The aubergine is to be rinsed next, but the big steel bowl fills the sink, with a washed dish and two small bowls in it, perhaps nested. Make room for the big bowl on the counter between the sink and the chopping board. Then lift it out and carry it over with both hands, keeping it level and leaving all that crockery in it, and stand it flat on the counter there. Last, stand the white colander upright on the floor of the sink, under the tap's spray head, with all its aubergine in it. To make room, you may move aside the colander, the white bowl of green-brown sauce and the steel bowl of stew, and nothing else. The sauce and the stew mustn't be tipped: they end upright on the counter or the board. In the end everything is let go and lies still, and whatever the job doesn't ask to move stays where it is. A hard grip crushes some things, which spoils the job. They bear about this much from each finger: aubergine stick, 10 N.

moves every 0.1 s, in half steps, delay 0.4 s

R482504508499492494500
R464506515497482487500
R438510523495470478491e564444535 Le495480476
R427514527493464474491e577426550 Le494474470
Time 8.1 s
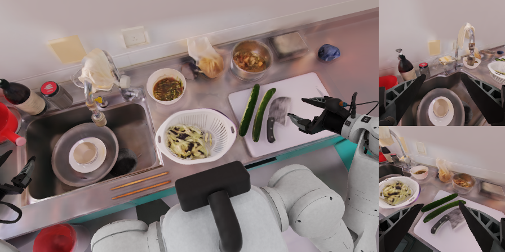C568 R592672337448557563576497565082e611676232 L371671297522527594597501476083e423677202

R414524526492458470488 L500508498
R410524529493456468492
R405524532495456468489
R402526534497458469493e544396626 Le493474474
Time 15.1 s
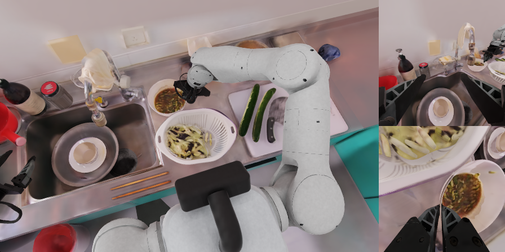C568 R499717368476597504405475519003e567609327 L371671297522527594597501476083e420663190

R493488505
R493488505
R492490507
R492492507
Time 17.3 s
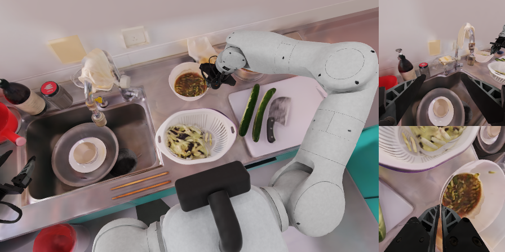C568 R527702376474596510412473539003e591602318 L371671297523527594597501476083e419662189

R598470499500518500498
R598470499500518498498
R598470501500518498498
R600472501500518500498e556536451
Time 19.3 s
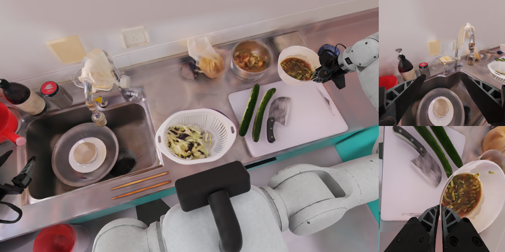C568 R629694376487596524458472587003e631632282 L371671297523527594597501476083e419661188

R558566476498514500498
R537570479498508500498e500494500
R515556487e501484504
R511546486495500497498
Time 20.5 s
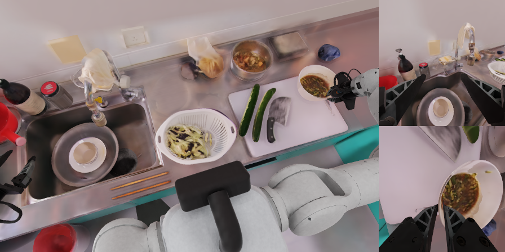C568 R652717371491596528476471593032e631636280 L371671297523527594597501476083e419661188

R503504495
R501504494
hold
hold
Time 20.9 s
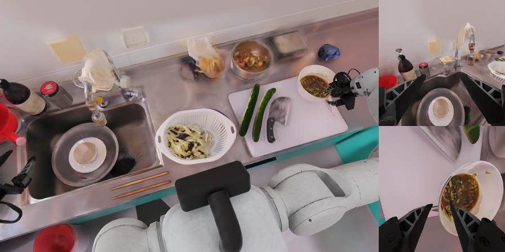C568 R651717370491596527476472593043e631637280 L371671297523527594597501476083e419661188

hold
hold
hold
hold
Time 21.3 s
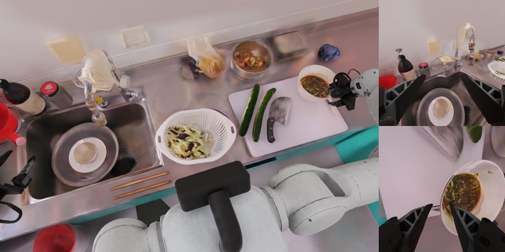C568 R652717370491596526475473593043e631638279 L371671297523527594597501476083e419661188

R503476495
R505452489
R482440488505498505500
R461442481506494510500
R416464471509486516500
R383486466512478521500e499542438
R367502454509476524500e500530433
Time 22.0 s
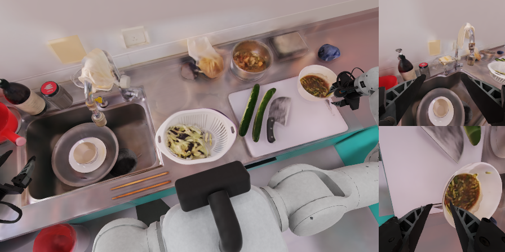C568 R651711367491597525474474593043e632643275 L371671297523527594597501476083e419661188

R373508444504476521500
R372508439502478521500
R372504439504478519500
R373502435502478519505e500494445
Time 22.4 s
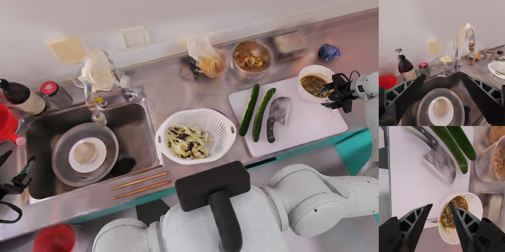C568 R630706360474592528467464587043e631653265 L371671297523527594597501476083e419661188

R374500431500478520505e505476448
R382502423496476518500
R379498424498476518500
R377496426498478520500
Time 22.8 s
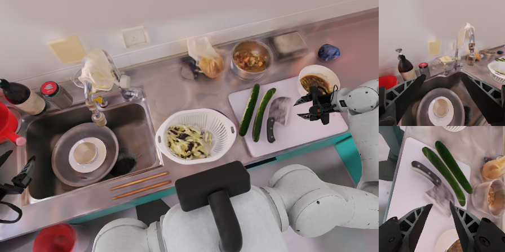C568 R606707349458587525460457581044e629658255 L371671297523527594597501476083e419661188

R375498424498478520500e502480472
R378500420496478518500e505476479
R382504413494476517500
R386504422496480518500
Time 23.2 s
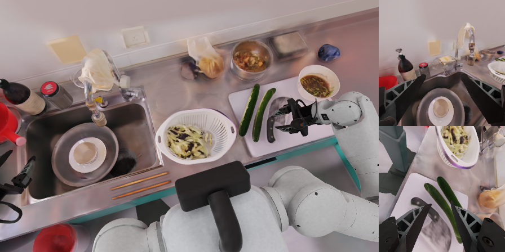C568 R578707333441579515453451574047e629656246 L371671297522527594597501476083e419661188

R392508425497480516500
R413508438495486511500
R435506453496490509500
R466502476499494504500
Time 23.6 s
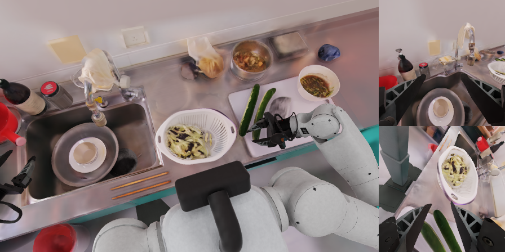C568 R556706320431572505450447568047e629655242 L371671297523527594597501476083e419661188

R490502492
R500500502
hold
hold
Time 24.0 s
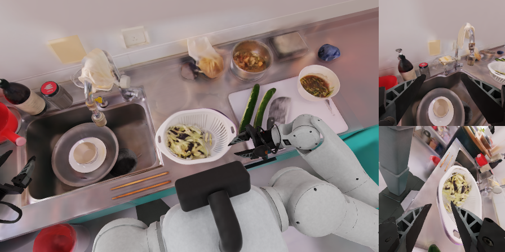C568 R540708308425566497448444564047e628656242 L371671297523527594597501476083e419661188

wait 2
R482516498
R464532498
R452542494
R452544496
R458538495498500502460
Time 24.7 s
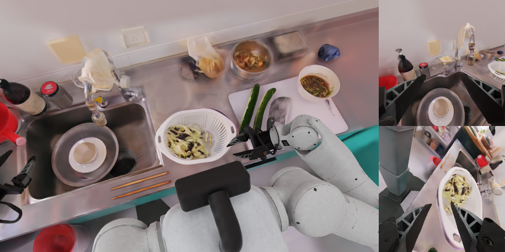C568 R539709309425567498448444564047e628657243 L371671297522527594597501476083e419661188

R464532496498500502460
R480518498500500500466
R494506499500500500486
R500502498500500500490
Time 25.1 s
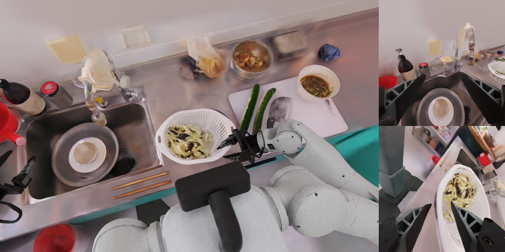C568 R529717308425566497448444564034e628659248 L371671297522527594597501476083e419661188

R500502498500500500490
R500490498500500500490
R500478498
R500464502
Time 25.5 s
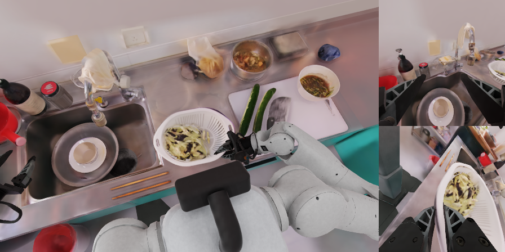C568 R527719308425566497448444565011e628660251 L371671297522527594597501476083e419661188

R500458502
R498470502
R498488502
R498496502
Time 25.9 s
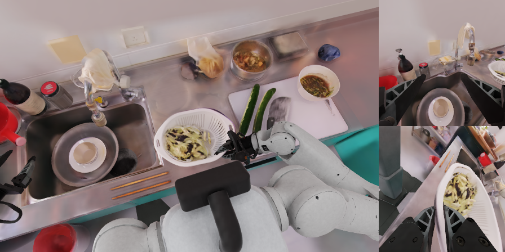C568 R527716307425566497448445565011e628660250 L371671297522527594597501476083e419661188

R498496502
R498496502
R498496502
R498496502
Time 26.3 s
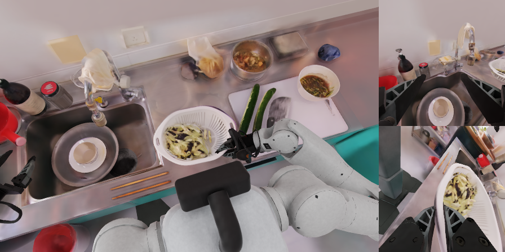C568 R527713308425566497448444565011e629659252 L371671297522527594597501476083e418660189

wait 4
R493492515498502502490 L506516518488498497500
R487486532497504505490 L513532536479496493500
R481484557497506505490 L530552560467496491492
R478482573495506505490 L536566571457494489492
R474482589498506502490 L548574580454494488489
R474486599500508498490 L552578581451490489493
R471488602502508498490 L558582570455490492491
R469490604502508500490 L560580560459488493494
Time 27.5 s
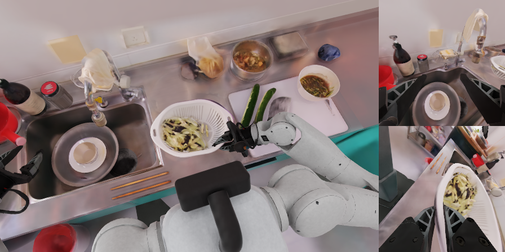C568 R523708317422562497453444568011e628660261 L374681307520546586598489483076e414656193

R465490605500508500490 L557578541464486494493
R462490606500508500490 L555568528470488497500
R460492606502506502490 L556568514475488501494e480468537
R459498604 L558568509479488502495e485482532
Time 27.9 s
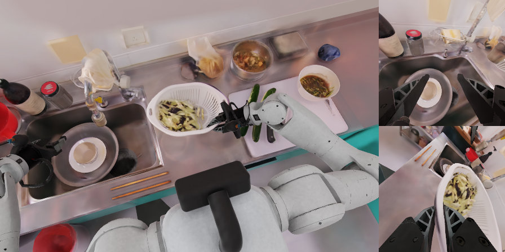C568 R517706337422563501456444571011e622664278 L384699321516571569598478500065e406650202

R456510599500504500490 L555592500474488505500
R452516596 L561602509477490503500
R452534578 L569610521483494502500
R453546565 L563618522483498502500e526578557
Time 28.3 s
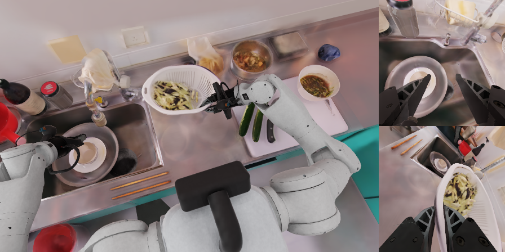C568 R510706357422563504459444572011e609674291 L394715324509583555597479515058e403650211

R464550543 L552620514485502503500e521554552
R473542529498498500490 L541612511491504504500
R484532515 L532592505495504503500
R490520508 L528574502496504501500
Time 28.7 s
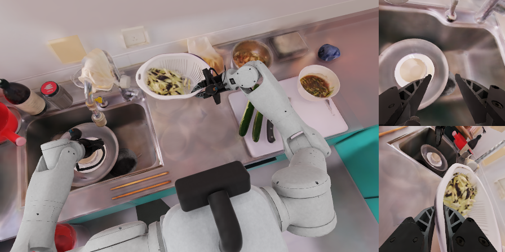C568 R501712374423563506460444572011e594677302 L405739324503591540596487523058e406663219

R495510503500500500538 L514538503e500500518
R496504501500500500538 L510512502e489486512
R498504498498500500529 L498498502
R501506496498500498509
